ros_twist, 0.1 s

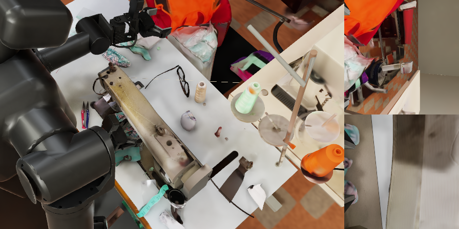R 229 -42 43, 88 -13 -45, -14 -99 0, 66. L 569 225 150, 95 -16 -26, -16 -99 3, 107. Camera 48 -454 1085, 27 33 -90, 78 -63 0

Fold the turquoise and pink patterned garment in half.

right_twist: {linear: {x: 0.013, y: -0.002, z: -0.003}, angular: {x: 0.00, y: 0.00, z: 0.00}}
right_gripper: {position: 0.066}
left_twist: {linear: {x: 0.000, y: 0.000, z: 0.000}, angular: {x: 0.00, y: 0.00, z: 0.00}}
left_gripper: {position: 0.107}
